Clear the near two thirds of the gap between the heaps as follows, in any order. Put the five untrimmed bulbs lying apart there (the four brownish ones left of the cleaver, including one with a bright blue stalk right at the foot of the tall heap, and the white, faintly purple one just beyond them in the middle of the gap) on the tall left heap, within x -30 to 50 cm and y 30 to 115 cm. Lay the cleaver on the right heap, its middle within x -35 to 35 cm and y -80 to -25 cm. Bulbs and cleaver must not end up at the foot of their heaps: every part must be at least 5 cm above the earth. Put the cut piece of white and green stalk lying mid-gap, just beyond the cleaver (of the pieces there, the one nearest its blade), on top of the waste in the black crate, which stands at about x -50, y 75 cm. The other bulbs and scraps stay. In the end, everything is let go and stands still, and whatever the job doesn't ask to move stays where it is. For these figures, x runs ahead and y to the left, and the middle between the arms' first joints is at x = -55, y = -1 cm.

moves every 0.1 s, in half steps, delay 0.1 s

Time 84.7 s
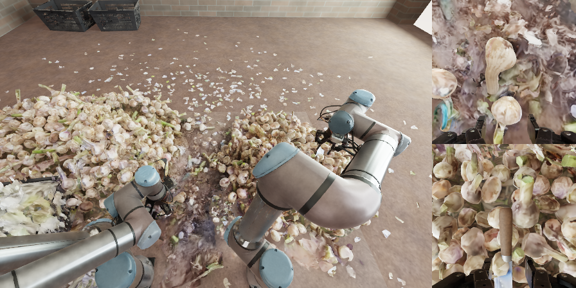C552 R633687389499600499417500556045 L441728332500600500565500424055

hold
hold
L502512500500500500524
L502524500500500500524
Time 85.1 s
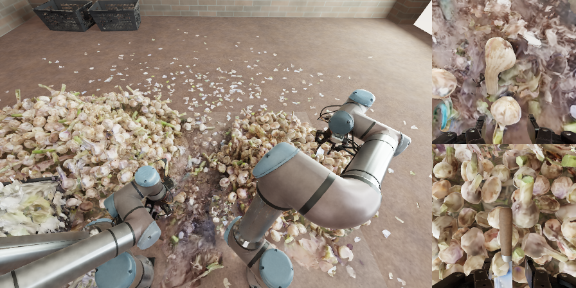C552 R633687389499600499417500556045 L441728332500600500565500424055

L502536500500500500524
L502544500500502502524
L502548500500502502514
L500548500
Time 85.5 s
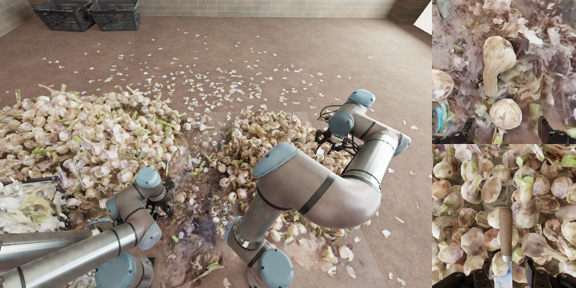C552 R633687389499600499417500556045 L442732332500600500565500424079

L500548500
L500544500
L500540500
L500538500
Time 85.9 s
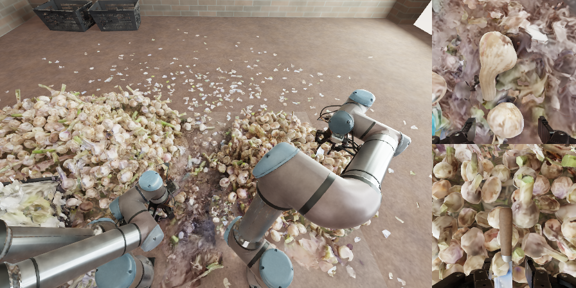C552 R633687389499600499417500556045 L442737332500600500564500423079

L498534500
L498530502
L498522502500500500460
L498516502500500500460
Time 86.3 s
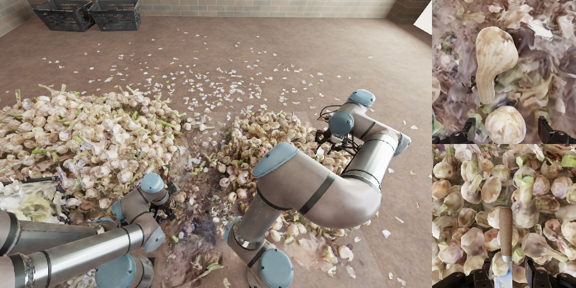C552 R633687389499600499417500556045 L442742332500600500564500423079

L498510500500500500460
L498506500
L498502500498500500460
L498502500498500500460
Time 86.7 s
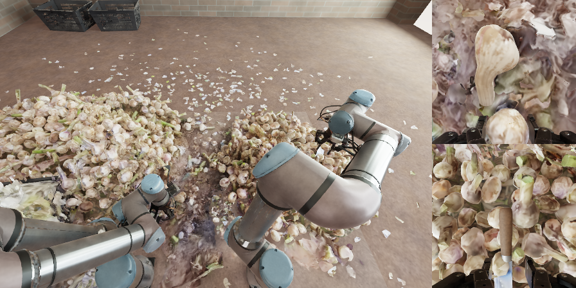C552 R633687389499600499417500556045 L442743332500600500564500423053

L498500500498500500460
L498500500500500500460
L498500500500500500460
hold
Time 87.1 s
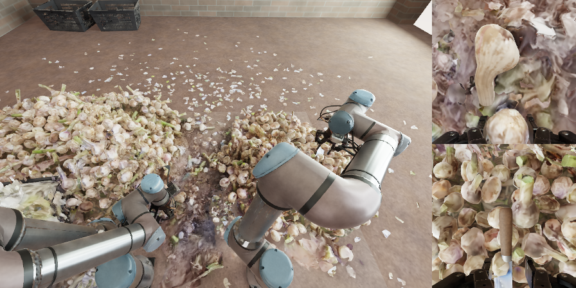C552 R633687389499600499417500556045 L442743332500600500564500423052

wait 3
L500488500
L500476500
L500464500
L502454502
L502450502
L502456502
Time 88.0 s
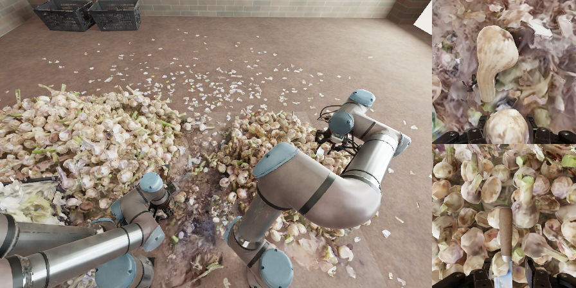C552 R633687389499600499417500556045 L442740332500600499564499423052

L502468502
L502478502
L502488502
L502492502
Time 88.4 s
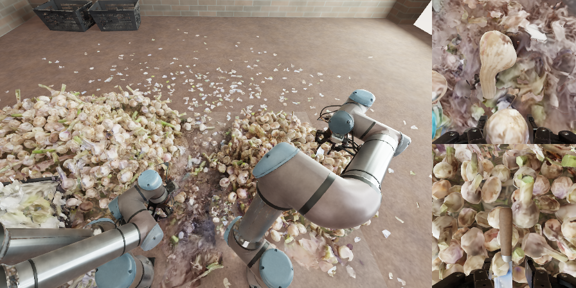C552 R633687389499600499417500556045 L442736332500600499564499423052

L502496502
L502496502
L502496502
L502498502
hold
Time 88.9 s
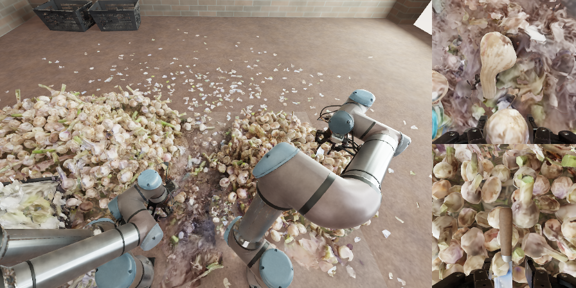C552 R633687389499600499417500556045 L442735332500600500564500423052

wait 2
L500496504
L497482512502504500490
L489462525502508500490
L476436540504514498490
L463408553506518497490
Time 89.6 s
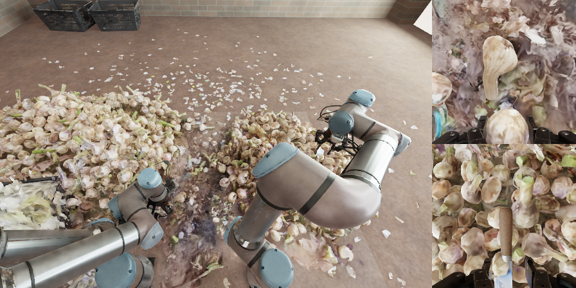C552 R633687389499600499417500556045 L442733334500600500563500422052

L445378563508524497490
L427352565510528497490
L405326563512534499490
L384306553514536499490
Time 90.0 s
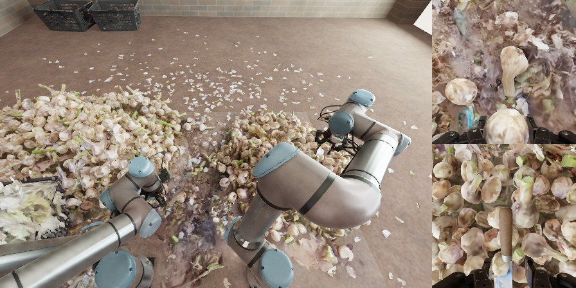C552 R633687389499600499417500556045 L436720341502600504555502417052

L366290535516538502490
L350280513518540504490
L381330500514530503490
L375330479514530505490
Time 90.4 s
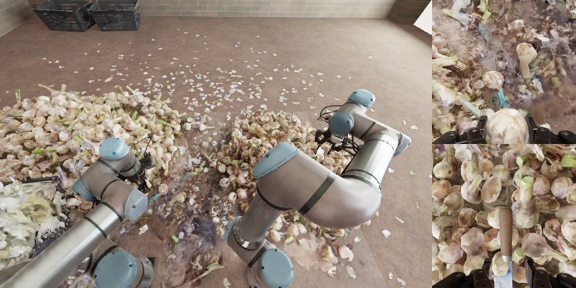C552 R633687389499600499417500556045 L421695347503599510542508409052

L373332459513530507490
L367324438513530509490
L367324422513530511490
L376336409511528511490
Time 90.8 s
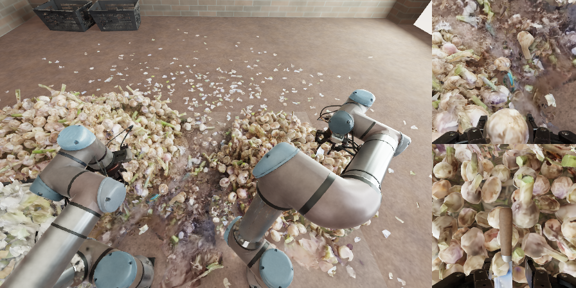C552 R633687389499600499417500556045 L406675343502599515530514406052

L393356407509526511490
L416384415507522509490
L441416432505516507490
L462446454504510504490
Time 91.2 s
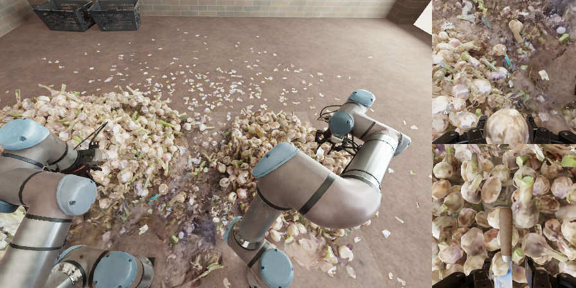C552 R633687389499600499417500556045 L393657333499598519519519404052

L479470472502506502490
L489484485
L495494491
L496498496
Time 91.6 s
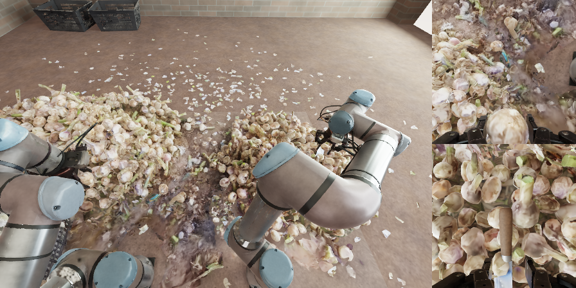C552 R633687389499600499417500556045 L390652329499598521515521403052

hold
hold
hold
L500498502
